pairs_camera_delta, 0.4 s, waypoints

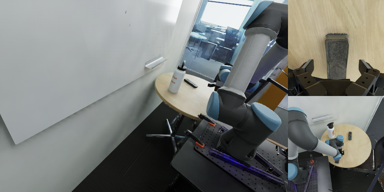R 562 68 1117, -8 93 36, 85 -13 51, 85. Camera 625, 20 -80 -56

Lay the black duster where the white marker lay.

position x=+6 y=-22 z=-15 rotation rx=+0.3 ry=+0.1 rz=-0.1 grip=+1
